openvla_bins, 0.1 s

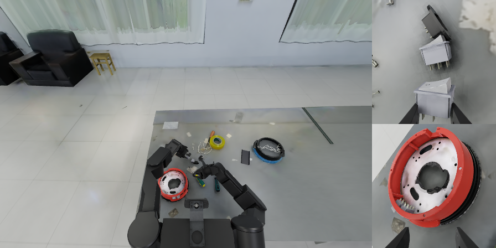R 66 344 1034, -76 39 52, 52 -9 85, 41. L 6 271 1275, 50 60 62, -54 78 -32, 28. Camera 1158, -2 -69 -72

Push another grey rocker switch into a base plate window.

128 128 128 128 127 128 108 128 128 128 128 128 128 0
